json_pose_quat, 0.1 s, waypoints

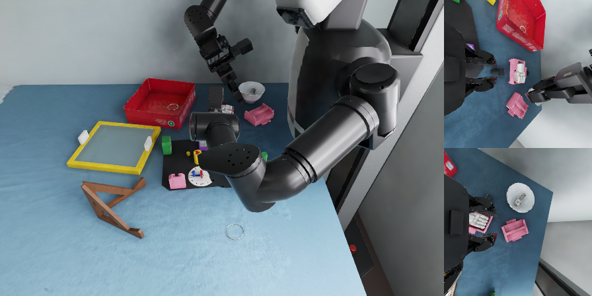R 234 -261 95, -41 -12 -91, -29 96 0, 46. L 319 -141 47, -7 -78 -62, -100 9 0, 24. Camera 315 703 724, -1 -73 -68, -100 1 0
{"right": {"position": [0.234, -0.261, 0.095], "rotation": [0.215, 0.143, -0.966, 0.029], "gripper": 0.046}, "left": {"position": [0.319, -0.141, 0.047], "rotation": [0.322, 0.608, -0.663, 0.295], "gripper": 0.024}}

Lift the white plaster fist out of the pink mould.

{"right": {"position": [0.250, -0.258, 0.098], "rotation": [0.208, 0.106, -0.972, 0.019], "gripper": 0.057}, "left": {"position": [0.319, -0.141, 0.048], "rotation": [0.325, 0.606, -0.663, 0.296]}}
